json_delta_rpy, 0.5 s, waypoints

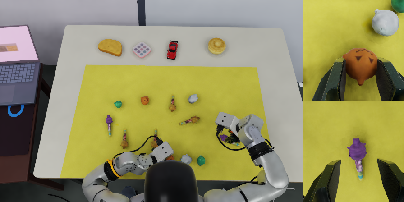R 268 -264 62, 8 15 -98, 86 -51 -1, 46. L 191 -33 21, 25 -66 -70, -86 -49 15, 30. Camera -10 42 972, 43 -1 -90, -2 -100 0

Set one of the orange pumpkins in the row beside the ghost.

{"right": {"position": {"x": 0.2, "y": 0.1, "z": 0.2}, "rotation": {"roll": 0.0, "pitch": -0.1, "yaw": 0.0}, "grip": 0.59}, "left": {"position": {"x": -1.8, "y": -1.8, "z": -1.4}, "rotation": {"roll": -0.8, "pitch": 0.4, "yaw": 0.2}, "grip": 0.56}}
